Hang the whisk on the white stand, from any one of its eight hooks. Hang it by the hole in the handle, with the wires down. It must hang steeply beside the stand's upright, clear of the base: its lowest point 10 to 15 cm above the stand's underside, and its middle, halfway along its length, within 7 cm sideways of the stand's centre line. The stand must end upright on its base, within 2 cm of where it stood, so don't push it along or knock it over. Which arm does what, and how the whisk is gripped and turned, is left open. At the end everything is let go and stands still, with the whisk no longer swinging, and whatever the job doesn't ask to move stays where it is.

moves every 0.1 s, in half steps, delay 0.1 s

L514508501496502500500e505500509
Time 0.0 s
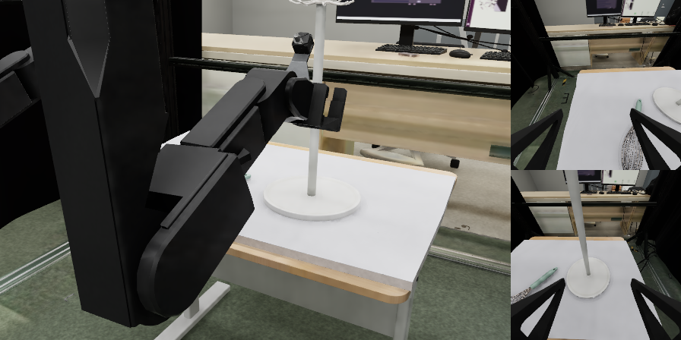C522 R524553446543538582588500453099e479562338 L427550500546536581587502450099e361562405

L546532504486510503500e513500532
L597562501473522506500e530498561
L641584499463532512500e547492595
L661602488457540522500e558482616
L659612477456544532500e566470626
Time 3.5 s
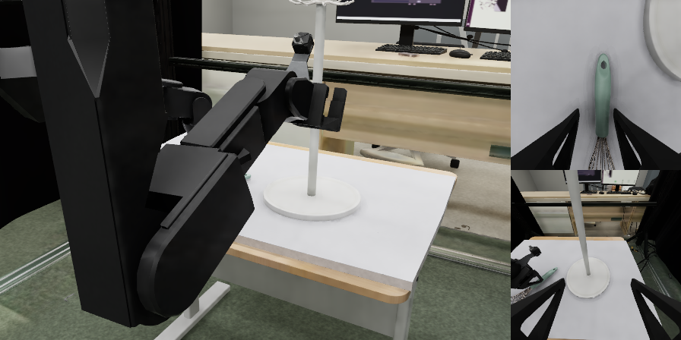C522 R524553446543538582588500453099e479562338 L477605499523596513551500414050e398537459

L512516493
L510518494
L510518494
L509516492
L509510491498502501460
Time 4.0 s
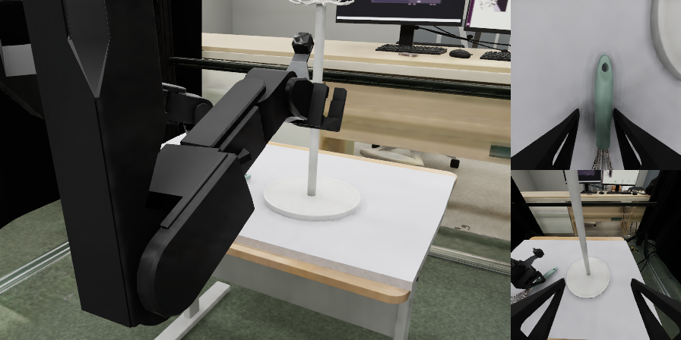C522 R524553446543538582588500453099e479562338 L478608499523596513551499414050e401536459

L508504489500502500460
L509502491500502500464
L509502491500502500478
L509502491500502500478
L509502491499502498478
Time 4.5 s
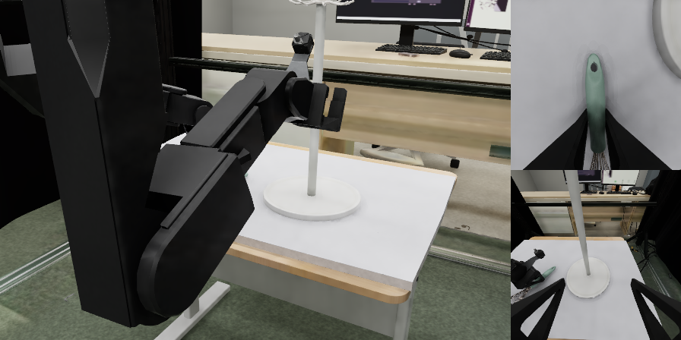C522 R524553446543538582588500453099e479562338 L478609499522597513551499414023e402536459

L505502493
L501502497
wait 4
L501456497502502495490
L501410497505504488490
L517370502512508468490
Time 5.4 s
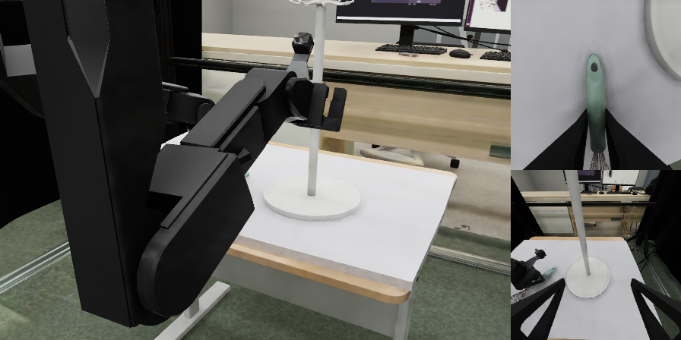C522 R524553446543538582588500453099e479562338 L480605497523597512549499413023e400537459

L511370503514508460490
L508390489511510457490
L509408479511512457490
L508416482511510459490
L505418481511510462490
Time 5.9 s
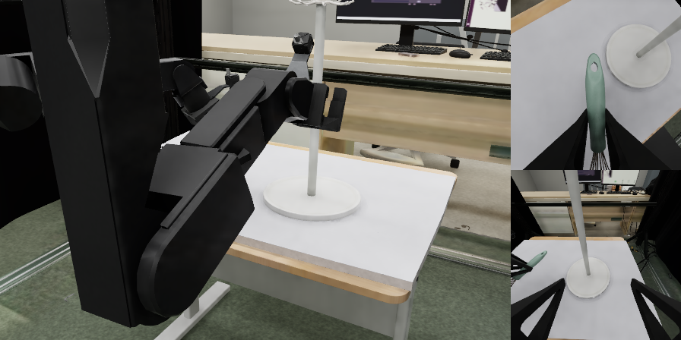C522 R524553446543538582588500453099e479562338 L482583496549586517542494409023e386541458

L504416482512510461490
L502416483511510459490
L500422484511510462490
L498424485510510465490
L497422483510510465490
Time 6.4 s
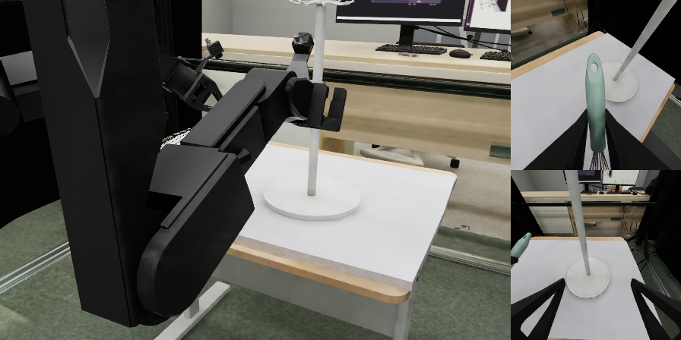C522 R524553446543538582588500453099e479562338 L485564491577561518530491405023e375545454

L497420483511510462490
L497422483511510462490
L497424483512510464490
L497422483511510462490
L497422483511510462490
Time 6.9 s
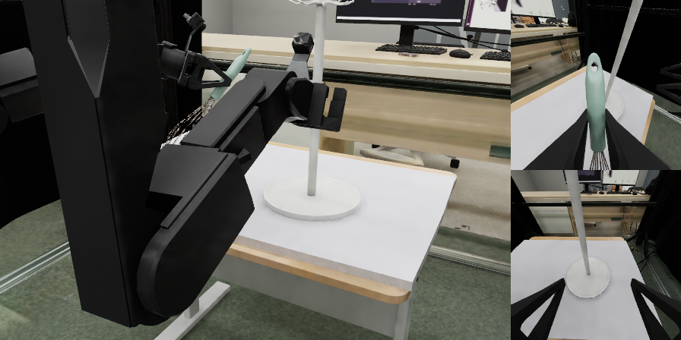C522 R524553446543538582588500453099e479562338 L487546486594531514518492402023e370546453

L496426484510510465490
L496428484508510466490
L497428483510508465490
L500428484510508465490
L510434481510510465490
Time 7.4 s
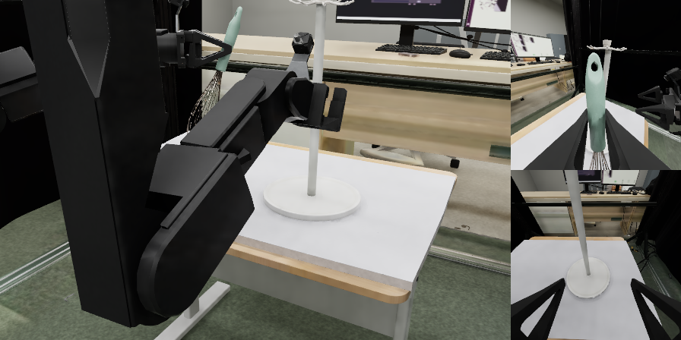C522 R524553446543538582588500453099e479562338 L488529482600499507507495400023e370546452

L519438485512510464490
L534462490507508471490
L538482502505504481490
L536490503505502488490
L529494498502504492490
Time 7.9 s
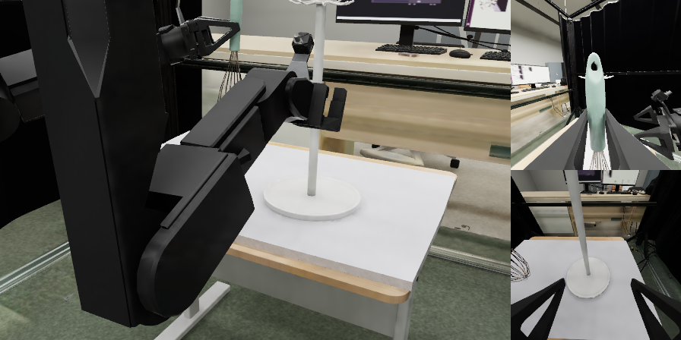C522 R524553446543538582588500453099e479562338 L493520479596473500500502400023e376546452

L523494496502504492490
L519496501
L517498502
L516500500
L516498500
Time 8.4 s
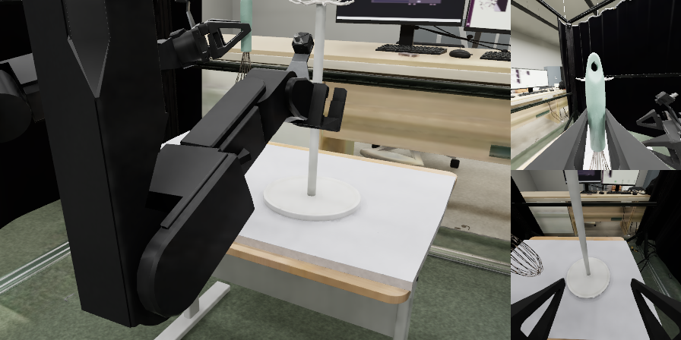C522 R524553446543538582588500453099e479562338 L497520479595469498499502400023e381546453

L516496500
L510494501
L505494502
L503494501
L503494501
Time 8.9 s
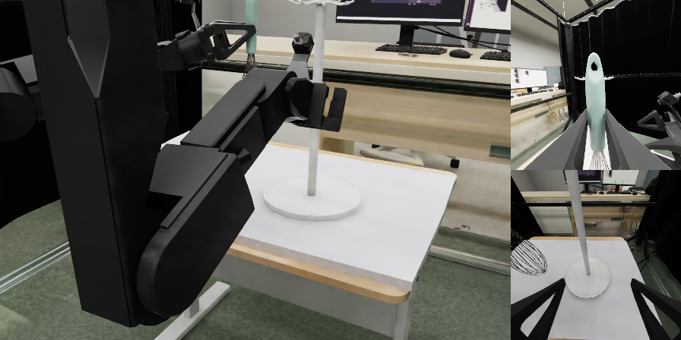C522 R524553446543538582588500453099e479562338 L500521478595469498499502400023e383546453

L503492501
L503492501
L501494502
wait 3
L517502502
L531506503
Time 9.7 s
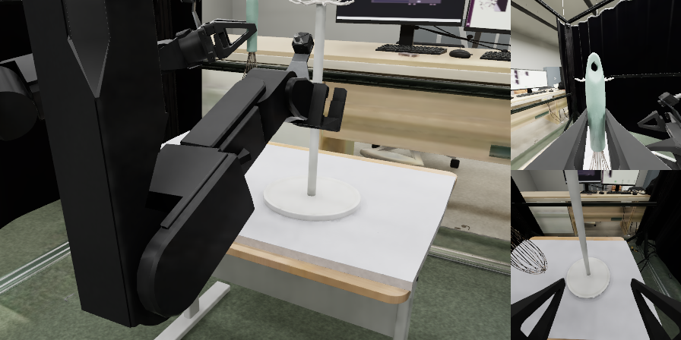C522 R524553446543538582588500453099e479562338 L500520479595469498498503400023e384545454

L543508503
L539508504
L525510507
L517510506
L516508505
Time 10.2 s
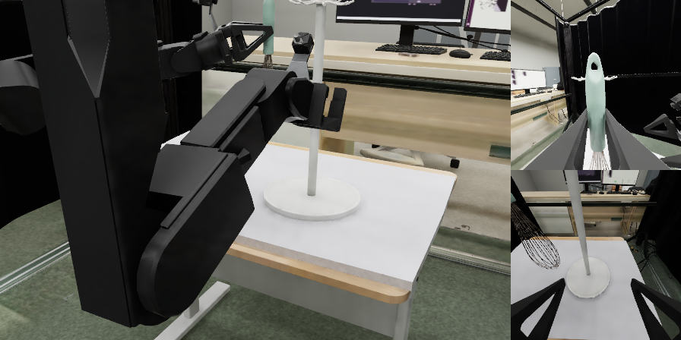C522 R524553446543538582588500453099e479562338 L508521479595469497498503400023e390543455

L519506501
L514502501
L513502502
L513506502
L514506501
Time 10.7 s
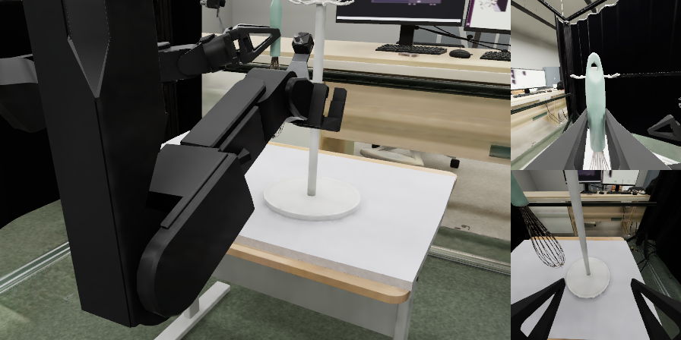C522 R524553446543538582588500453099e479562338 L511522479595469497498503400023e393542455

L509504500
L504500503
hold
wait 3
L505502502
L513504502
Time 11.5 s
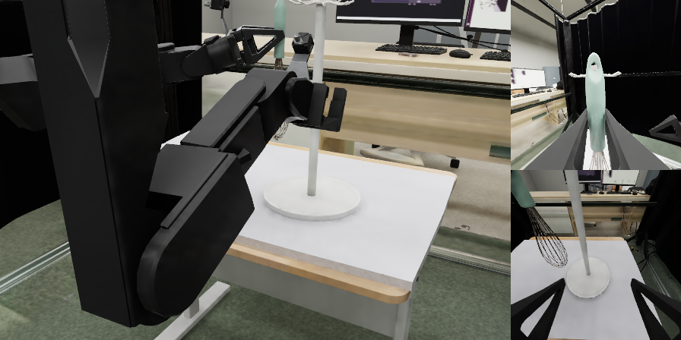C522 R524553446543538582588500453099e479562338 L513523479595469497498503400023e395542455

L518506499
L520504495
L519506496
L518506499
L516508500
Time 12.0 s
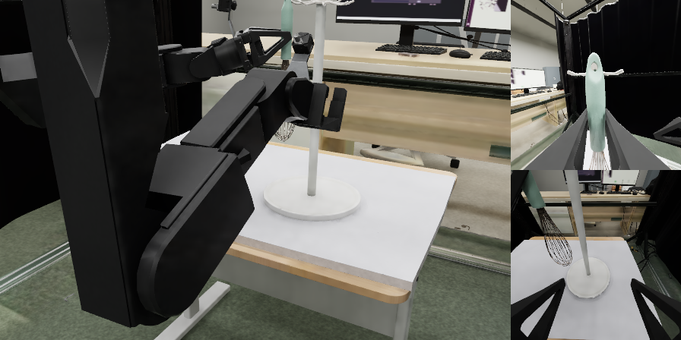C522 R524553446543538582588500453099e479562338 L517524479595469498498503400023e398540456

L515508498
L511506499
L511506499
L512508498
L512506498
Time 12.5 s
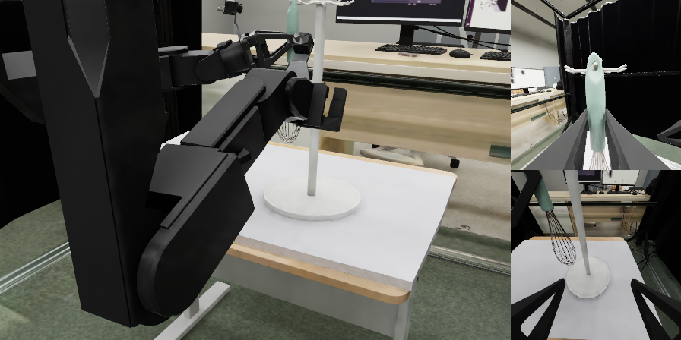C522 R524553446543538582588500453099e479562338 L520525480595469498498503400023e401539456

L508504498e503490510
Le499492510
hold
L495502503
L495504503
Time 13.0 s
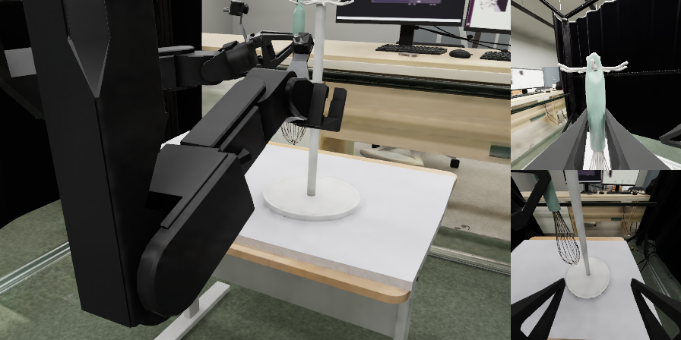C522 R524553446543538582588500453099e479562338 L522525478595469497498504400023e403538457

L495504503
L495502503
hold
hold
hold
hold
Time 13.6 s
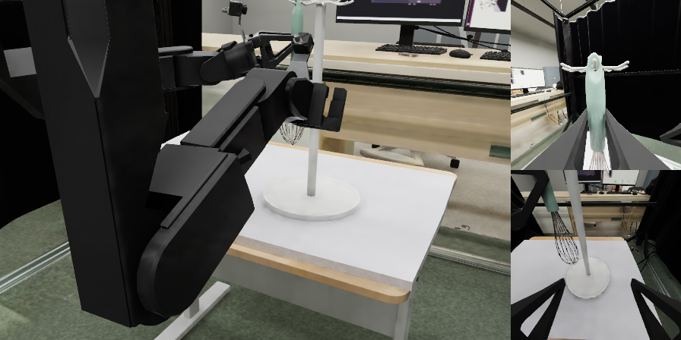C522 R524553446543538582588500453099e479562338 L521526479595469497499504400023e402538457

hold
L500500500500500500528
L500500500500500500528
L502500499500500500524
L502500499500500500506
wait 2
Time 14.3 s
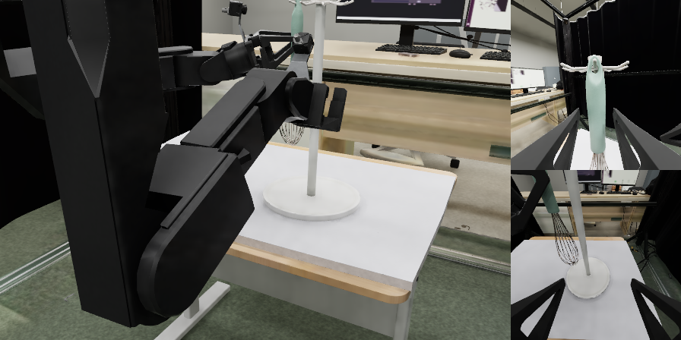C522 R524553446543538582588500453099e479562338 L521526479595469498499503400049e402538457

hold
L481500499500500500510
L461500499500500500510
L437492503502500499511
L432498501500500500506
L442490503
L468484500
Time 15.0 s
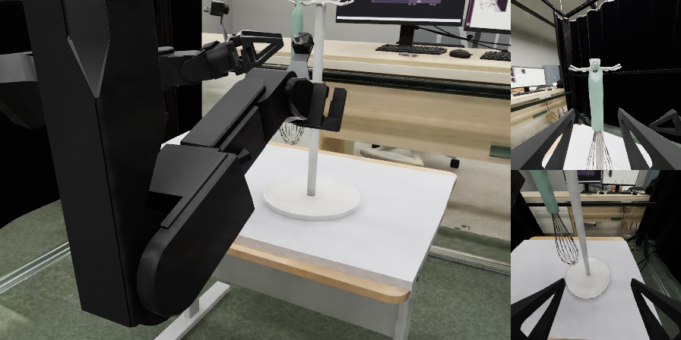C522 R524553446543538582588500453099e479562338 L513526479595470497498504400063e394541457

L476484498503500496506
L474488499501500497506
L467494502
L471498505
L478494501
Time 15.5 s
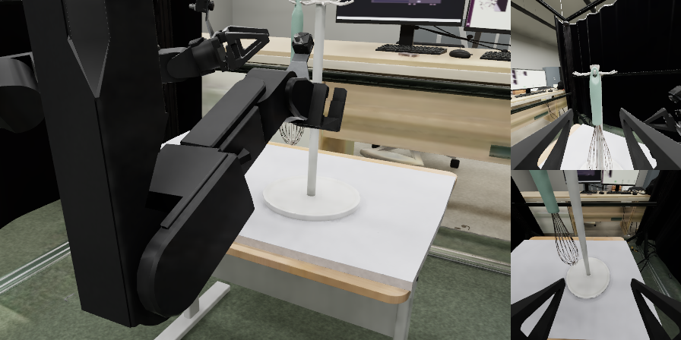C522 R524553446543538582588500453099e479562338 L505524480595469497498504400069e387542457

L481492499
L479492500
L479494503
L481496504
L488496502
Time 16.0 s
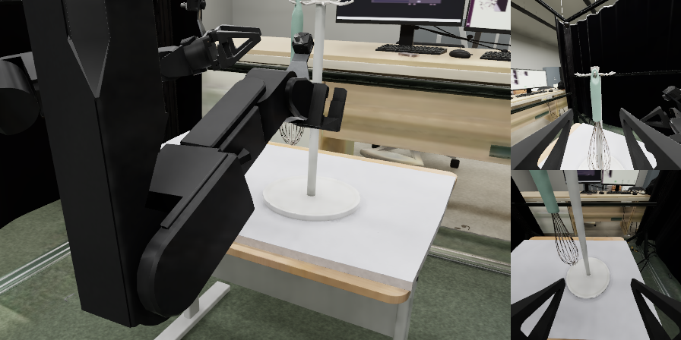C522 R524553446543538582588500453099e479562338 L502523480595469497498504400069e384543456

L493496499
L494498501
L494498501
L495498503
L495498503
L497498502
hold
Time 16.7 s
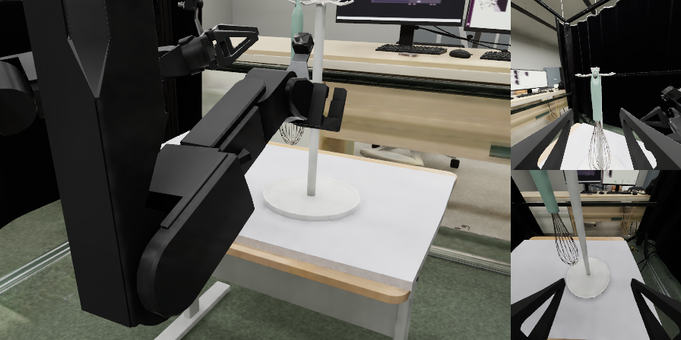C522 R524553446543538582588500453099e479562338 L501523480595469497498504400069e383543456

hold
hold
hold
hold
hold
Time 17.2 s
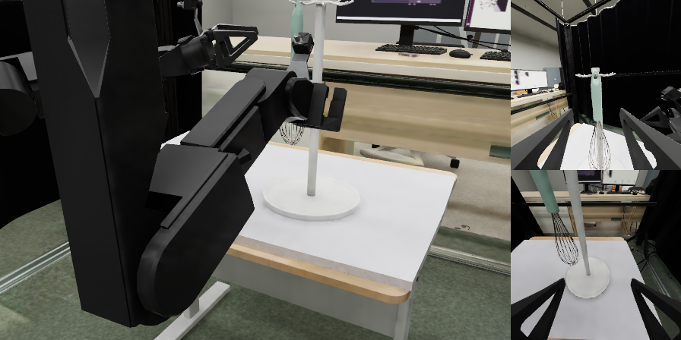C522 R524553446543538582588500453099e479562338 L500523480595469497498504400069e382543456

hold
hold
hold
hold
hold
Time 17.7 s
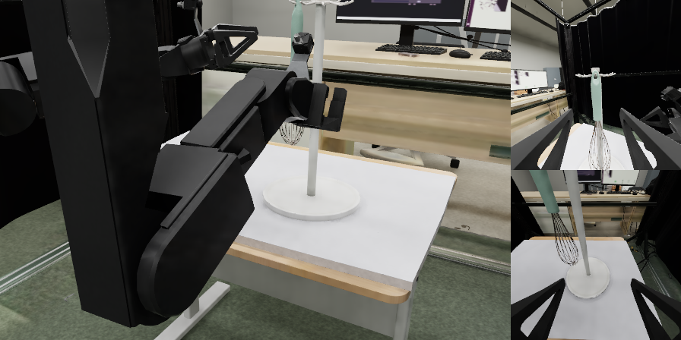C522 R524553446543538582588500453099e479562338 L500523480595469497498504400069e382543456

hold
hold
hold
hold
hold
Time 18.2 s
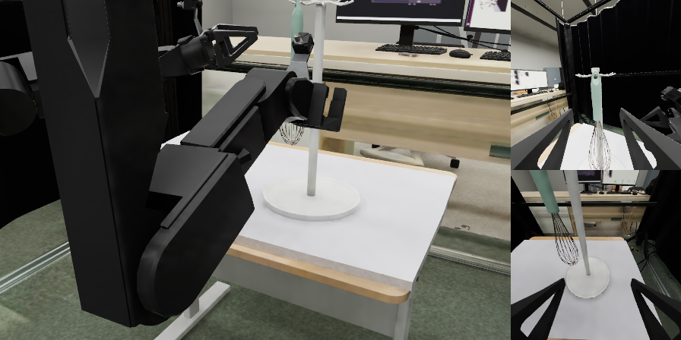C522 R524553446543538582588500453099e479562338 L500523480595469497498504400069e382543456

done
